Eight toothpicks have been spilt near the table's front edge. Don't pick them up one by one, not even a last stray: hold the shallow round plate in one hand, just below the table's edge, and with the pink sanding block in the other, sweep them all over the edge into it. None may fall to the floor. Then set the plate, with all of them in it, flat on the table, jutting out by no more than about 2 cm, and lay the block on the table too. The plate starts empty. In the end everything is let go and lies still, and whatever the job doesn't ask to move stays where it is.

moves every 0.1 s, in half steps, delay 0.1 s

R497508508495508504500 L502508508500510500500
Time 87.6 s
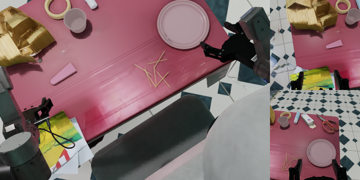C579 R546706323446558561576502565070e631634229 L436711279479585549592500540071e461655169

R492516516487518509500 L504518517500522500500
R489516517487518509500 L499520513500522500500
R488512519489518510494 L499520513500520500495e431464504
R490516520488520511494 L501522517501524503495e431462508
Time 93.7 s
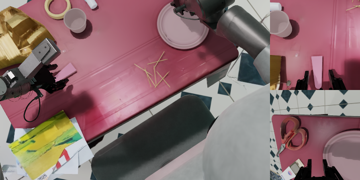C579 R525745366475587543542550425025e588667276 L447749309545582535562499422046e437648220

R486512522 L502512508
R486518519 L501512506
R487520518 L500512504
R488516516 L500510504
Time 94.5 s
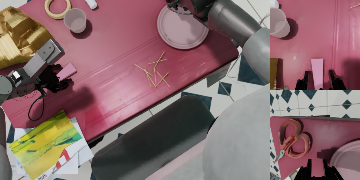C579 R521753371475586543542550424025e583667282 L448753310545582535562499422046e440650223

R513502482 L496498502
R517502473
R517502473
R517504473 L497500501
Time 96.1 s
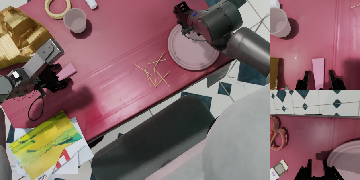C579 R531753353474586544542551425025e596667267 L447753310545582536563500422046e440649223

R520502472
R517502480
R516502479
R517502477
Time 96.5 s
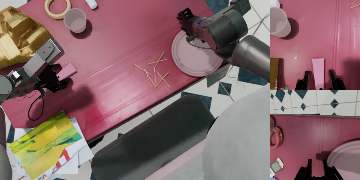C579 R534753348474586544542551425025e600666263 L448753310545582536563500422046e440650224

R519502474
R519502474
R512490484
R508478495
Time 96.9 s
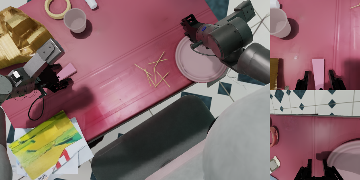C579 R536752344475587543542550425025e602665260 L448753310545582536563500422046e440650224

R502468504 L500502500
R502478504
R507488493504500500500
R514496481508500503500 L500502500
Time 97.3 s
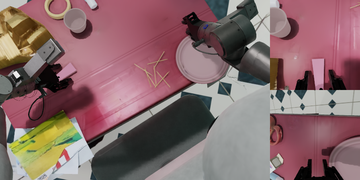C579 R537748344474586545542551425025e604664258 L448753310545582536563500422046e440650224

R518498471508500503500
R519500470508500503500 L500504500
R514498478505500503500
R515502476505500503500
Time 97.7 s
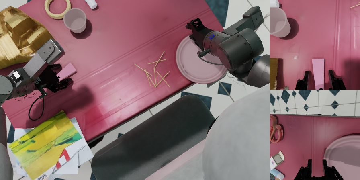C579 R540747339472582550540557429025e609662252 L448753310545582536563500422046e440650224

R514500478507500504500
R517504468507500504500
R516502470507500504500 L499504497
R514502474505500503500
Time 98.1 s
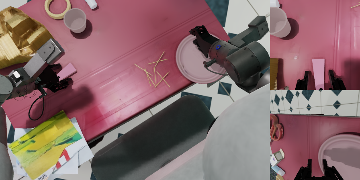C579 R542747334469578554538562432025e612659247 L448753310545582536563500422046e441650224

R515502476506500502500
R516500475508500503500
R516502470507500504500
R515502469507500504500
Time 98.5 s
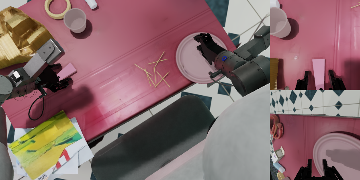C579 R545747330467574559536567436025e614656242 L448753310545582536563500422046e441650224

R513504475
R514506474503500502500
R514502474507500504500
R519504467507500504500
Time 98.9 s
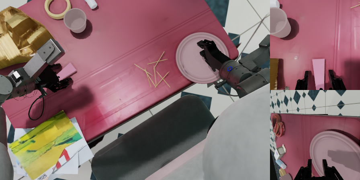C579 R547747326465570562534572439025e616653238 L448753310545582536563500422046e441650224

R519504467507500504500
R514506474
R514506474503500502500
R514502474507500504500
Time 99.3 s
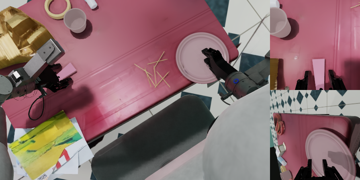C579 R549747322463566565533575442025e617651235 L448753310545582536563500422046e441650224

R519506467507500504500
R517504468507500504500
R514504474e514490497
R514506474503500502500e513490499
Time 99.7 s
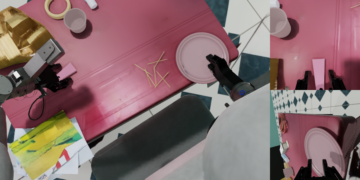C579 R553747317462562568530578446025e618648232 L448753310545582536563500422046e441650224

R512502474508498503500
R516506467507498504500
R516504467507500504500
R514506474503500502500
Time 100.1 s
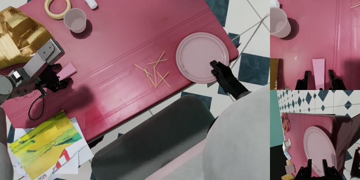C579 R555747312459556572528583451025e619647231 L448753310545582536563500422046e441650224

R513504475505500503500
R512502474507500504500
R515506469505500503500
R513504472505500503500e507496500
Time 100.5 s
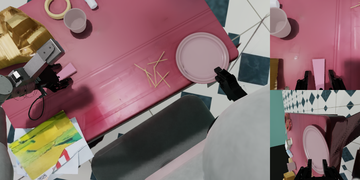C579 R558747308458551575525586456025e620645230 L448753310545582536563500422046e441650224

R512504477e510496504
R507504481502498501500
R506506487507498504500
R506512487508500505500
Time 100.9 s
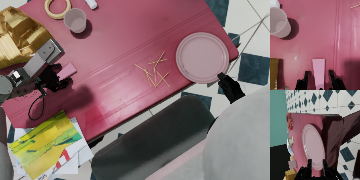C579 R559747305456547577524588459025e619646230 L448753310545582536563500422046e441650224

R504514490508500505500
R503512492508500505500
R503512495507500504500
R502510494505500503500
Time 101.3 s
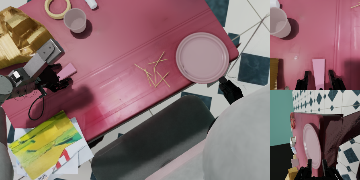C579 R560749303455541579520591464025e617648231 L448753310545582536563500422046e441650224

R502508497505500503500e497514517
R502506497e501510517
R498508499503498502500
R496508502505500503500
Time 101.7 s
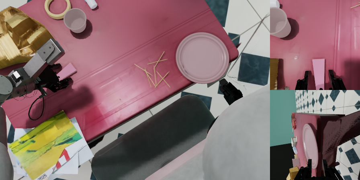C579 R561751302454538581519593467025e615650233 L448753310545582536563500422046e441650224

R496510502505500503500
R496508502505500503500
R498510503505500503500
R496510502
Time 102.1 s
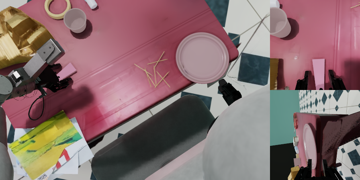C579 R560752303453534582517594471025e613653235 L448753310545582536563500422046e441650224

R497510505505500503500
R498508503507500504500e490518524
R498508503e496512521
R494504501
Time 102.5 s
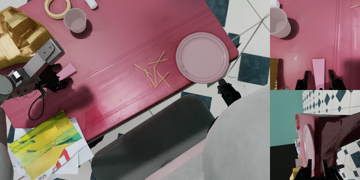C579 R560754303453530583515595474025e610656238 L448753310545582536563500422046e441650224

hold
hold
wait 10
R492500509 L499496497
R484500518 L499490497
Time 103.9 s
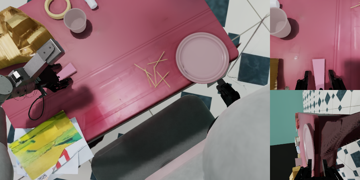C579 R560754304453530583515595474025e610656239 L448753310545582536563500422046e440650224

R485498516 L501490498
R485496516 L500494500500500500490
R484498518 L500498500500500500490
R485498516 L500500500500500500494
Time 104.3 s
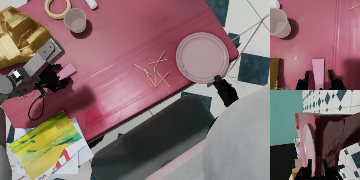C579 R557754308453530583515595474025e610657240 L448753310544582536563500422037e440649223

R492498509500500500476 L500498500500500500494
R497500501500500500476 L500498500500500500494
R498498499500498500487
hold
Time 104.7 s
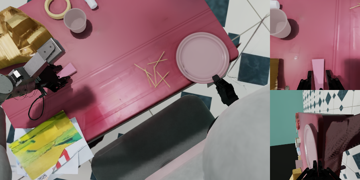C579 R556754309453530583515595474002e609657241 L448752310544582536563500422032e440649223

hold
hold
hold
L500500500500500500479
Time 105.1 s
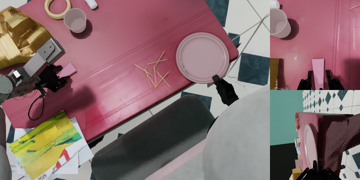C579 R556754309453530583515595474002e610657241 L448752310544582536563500422032e440649223

L500500500500500500479
L500500500500500500486
L500500500500500500489
L500500500500500500489
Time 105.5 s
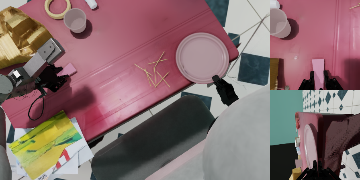C579 R556754308453530583515595474002e611657240 L448752310544582536563500422022e440649223

L500500500500500500489
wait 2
R504492493
R508484484500496500500
R511482479498494499500e535480494
R510488485
R509492482500492500500 L500492500
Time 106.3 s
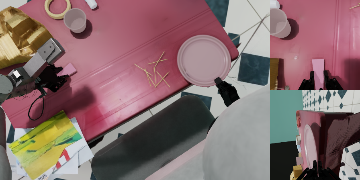C579 R557751305450531581516595473002e614655239 L448752310544582536563500422022e439649222

R510498476500486500500 L500482500
R515500472501484498500 L502476501
R515502472501484498500 L504476500
R513502475498486499500 L504482500
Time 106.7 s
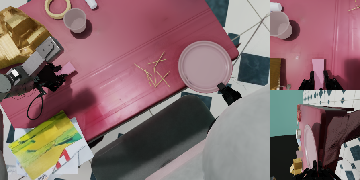C579 R559750300442530576518595476002e618653241 L448749310544582536563500422022e438649220

R509504478498486499500 L514490500
R504504474500484500500 L526494500500498500490
R503506473500484500500 L532496501501496498490
R503506476501484498500 L532496501
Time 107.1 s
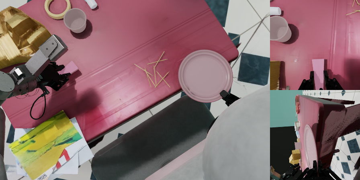C579 R560751295434531568521595477002e621652242 L452747310544582536564500423022e437649217

R502504482501486498500 L525496502500496500490
R497508482500486500499 L525496502
R491510480500486500499 L529498502502498501490
R488514481500484500500 L531500503500496500490
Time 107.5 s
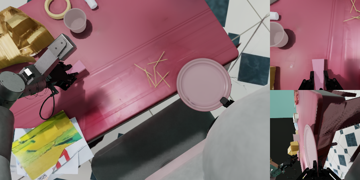C579 R559753289426531560524595480002e622653245 L458747311542582538566500425022e438650215

R488512481502484501500 L532500501
R492512486502486501500 L528500501501498498490
R489514484500486500499 L529500502503498499490
R487514483501486498499 L531500503500496500490
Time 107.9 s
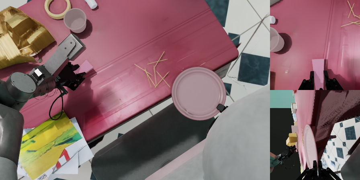C579 R557755286421530553525595483002e620654248 L462747310542582539567500426022e438651213

R485516479501484498499 L534498502
R486518477498484499499 L535498505501498498490
R488516481498486499499 L533498504503496499490
R489516479498486499499 L532498501
